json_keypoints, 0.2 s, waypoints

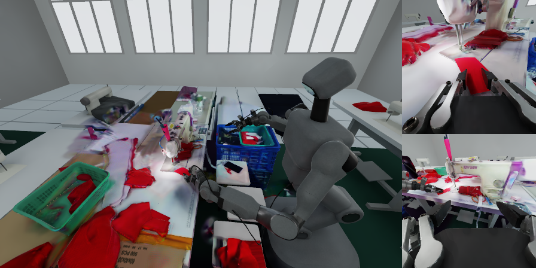R 420 -333 165, 92 27 -28, 27 -96 -1, 100. L 684 7 10, 56 -72 -41, -79 -61 0, 33. Camera 491 794 815, 10 -84 -53, -99 -11 -1
{"right": {"points": [309.6, -364.9, 198.3, 404.0, -275.2, 165.6, 436.9, -391.1, 164.5]}, "left": {"points": [617.2, 93.3, 59.8, 663.1, -9.2, 10.0, 705.1, 23.3, 10.1]}}

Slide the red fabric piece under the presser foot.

{"left": {"points": [623.7, 73.6, 54.2, 677.3, -24.4, 3.2, 716.0, 10.7, 3.2]}}
